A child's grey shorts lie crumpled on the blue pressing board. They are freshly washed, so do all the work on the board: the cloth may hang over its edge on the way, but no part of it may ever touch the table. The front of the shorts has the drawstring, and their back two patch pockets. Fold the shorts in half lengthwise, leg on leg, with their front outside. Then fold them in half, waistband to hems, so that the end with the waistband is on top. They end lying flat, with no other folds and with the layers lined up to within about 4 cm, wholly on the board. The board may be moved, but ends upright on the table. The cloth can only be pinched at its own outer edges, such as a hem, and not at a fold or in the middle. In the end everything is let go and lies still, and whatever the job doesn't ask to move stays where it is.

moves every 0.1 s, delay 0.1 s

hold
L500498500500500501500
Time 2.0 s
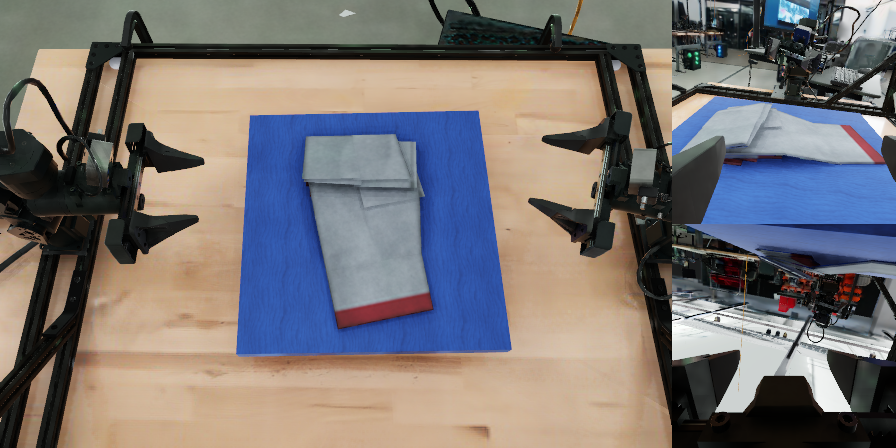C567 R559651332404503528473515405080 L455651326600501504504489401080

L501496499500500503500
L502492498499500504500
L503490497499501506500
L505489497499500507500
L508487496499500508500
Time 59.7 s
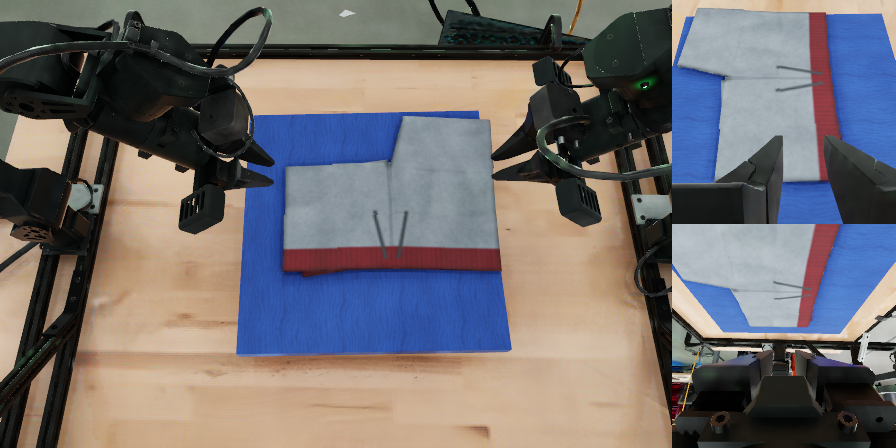C567 R542638325431572500500501400027 L478638324570571501499502400027

R500516498 L502515498
R500516497500500498500 L502515498
R500515498 L502514497500500501500
R500515498 L502513498
R500514498500500499511 L503514497500500502511
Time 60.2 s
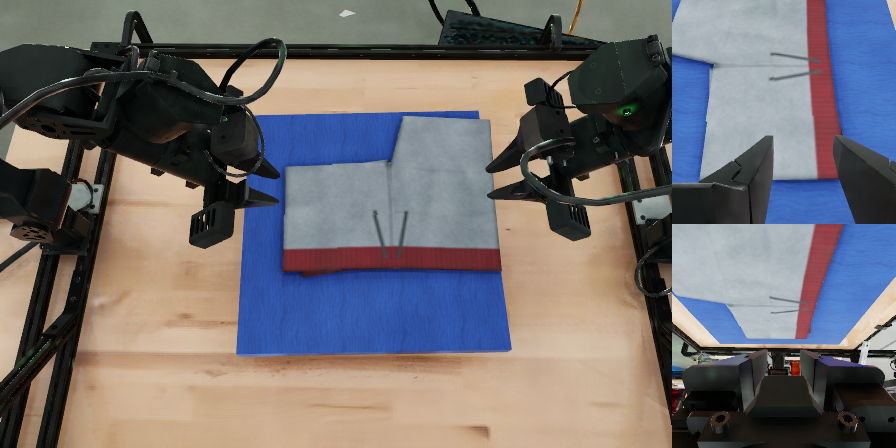C567 R542646323432573500501500400028 L479645322569573500499501400029

R501515497500500498511 L503515497500500502511
R500515496500500498507 L504514497500500501506
R500516496 L504514496
R500516496500501499500 L504514496500500501500
R501516496500501498500 L503514496
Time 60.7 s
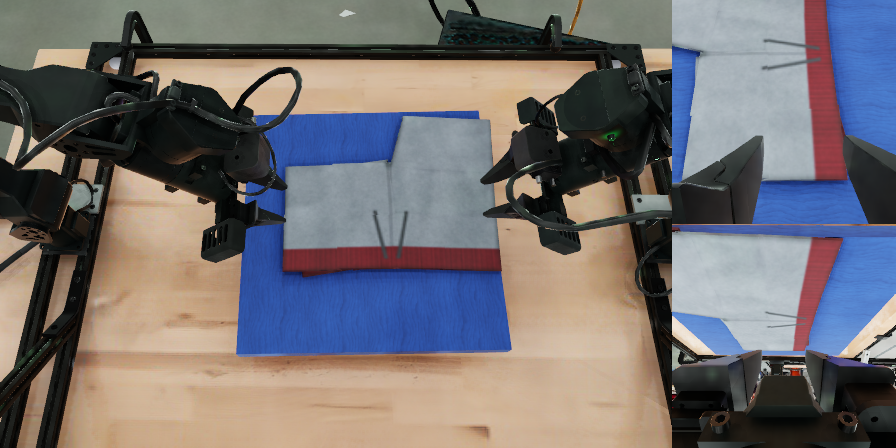C567 R542653322433575500501500400038 L481653320567574500499501400039

R500514497 L503513496500500502500
R500514497 L504513496
R500515496500500498500 L505513495
R501515495 L505514495500500501500
R500514494 L504513495
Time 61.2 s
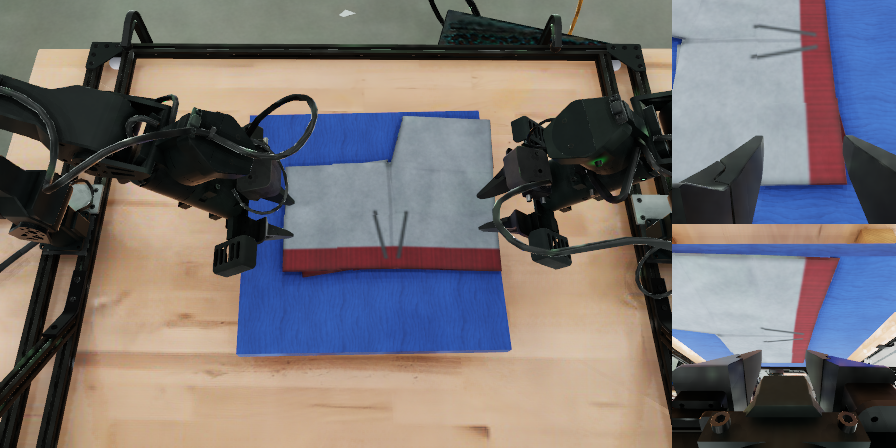C567 R543660320435576500500500400038 L482659318565576500499501400039

R500514494500500499500 L504514495500500502500
R500513495 L504513495
R501512496500500498500 L504511496
R500509497 L503508497
R500508496 L503507497500500501500
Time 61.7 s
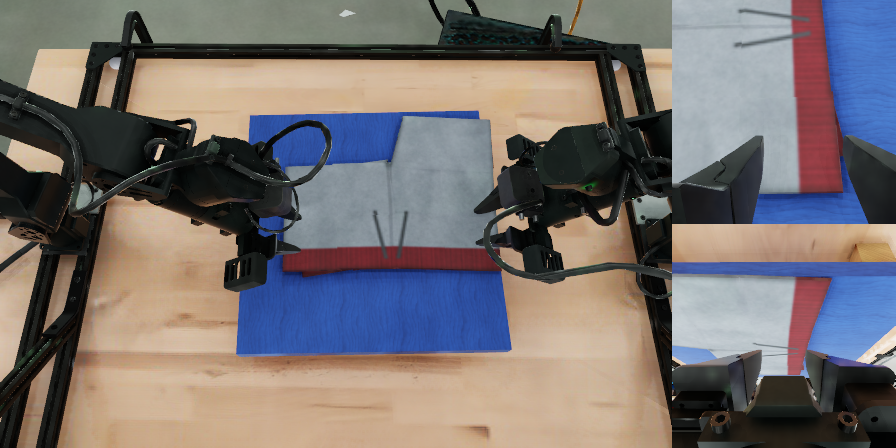C567 R543666317437578500500500400038 L484665316564577500498502400039

R500507495 L504507496
R501507493501500499500 L504507495
R500506494 L504505496500500501500
R500506495 L504505496
R500505496 L504504496
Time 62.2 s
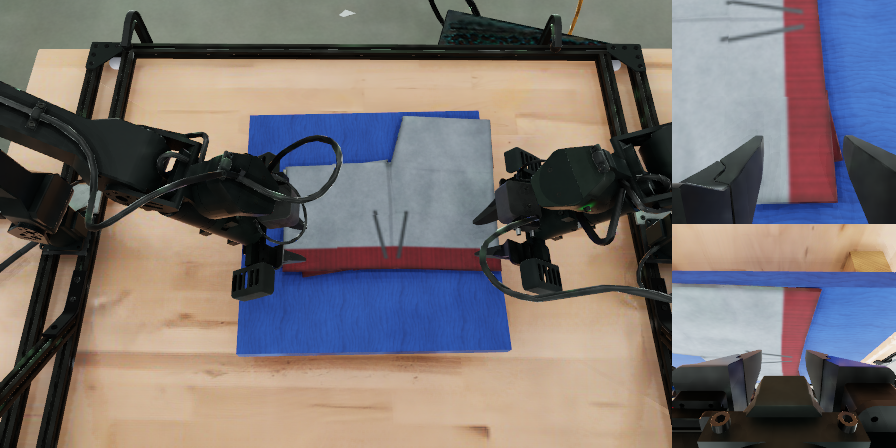C567 R543668315437578501500501400038 L486668314563578500498502400039

R501505496500500499500 L503504497
R501505496 L503504497
R500505496 L502503498
R500504497 L502503498
R500504497 L502503498500499501500
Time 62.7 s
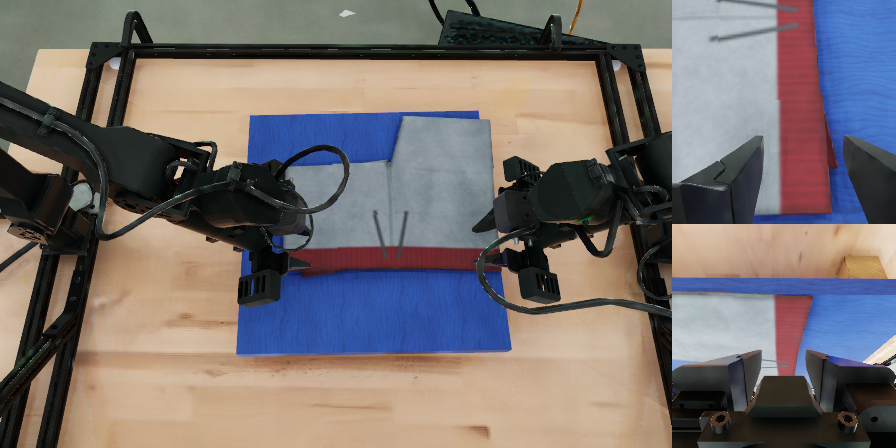C567 R543670313438578501500501400038 L487669313563578500498502400039

R501505497 L502504498
R500504497 L503503498
R501504497500500499500 L502503498
R500504497 L502502497
R500503497 L502503498
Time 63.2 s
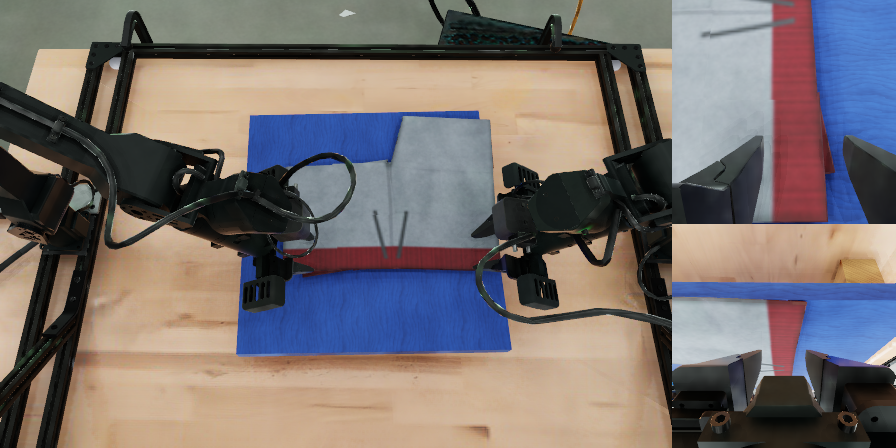C567 R543672311438579501500501400038 L488671311562579501499502400039

R501505497 L503503497
R501504497 L503502499
R501503498 L501502499
hold
hold
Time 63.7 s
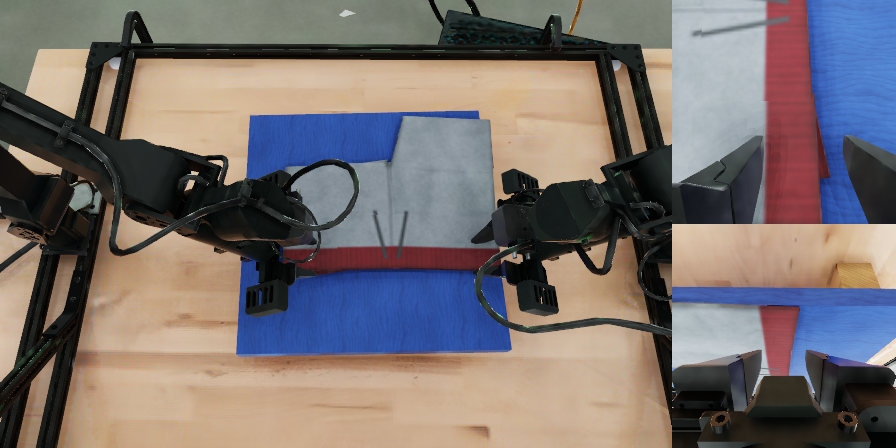C567 R543673310438579501500501400038 L488672310562579501499502400039

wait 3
R500502500 L500502500
R500504500 L501503499
R500504500 L500505499
R500504498 L500505499
R500504498 L499504499
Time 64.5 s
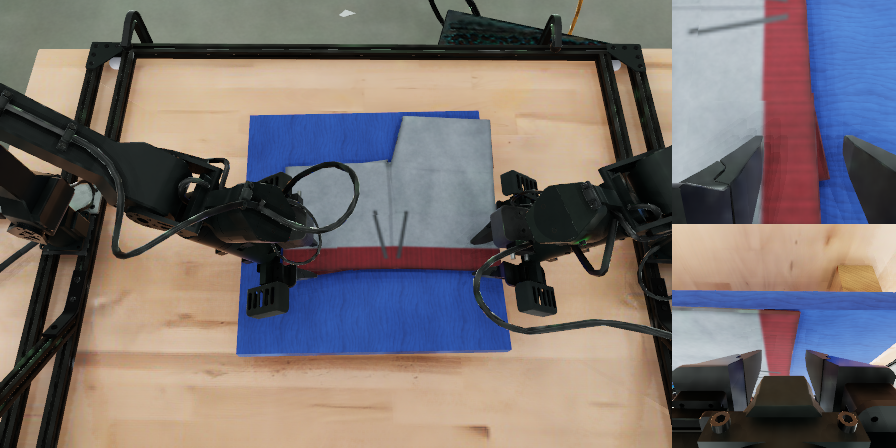C567 R543674310438579501500502400038 L488674310562578501499502400039

R500505498 L500504499
R500505500 L500505500
R500505500 L499505500
R500504500 L499504500
R501504499 L500504501
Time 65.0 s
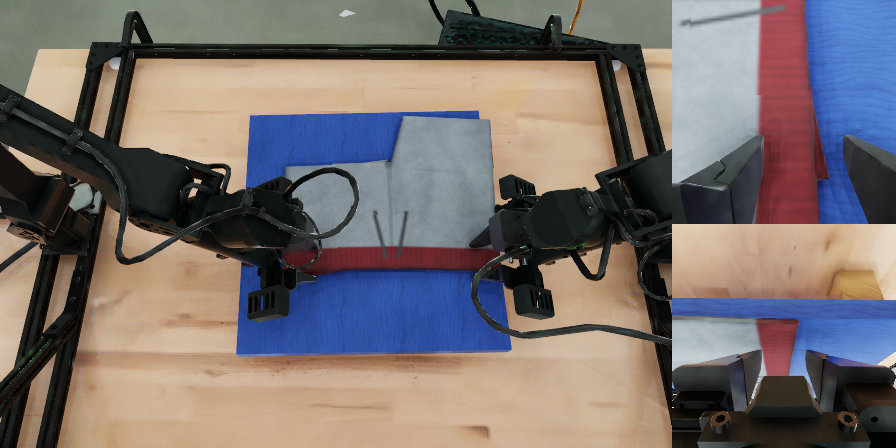C567 R543677310438579501500502400038 L488676310562578501499502400039

R501505499 L501504501
R500504500 L500504500
R500505501 L500504500
R500500500 L500500500
R500500500 L500500500
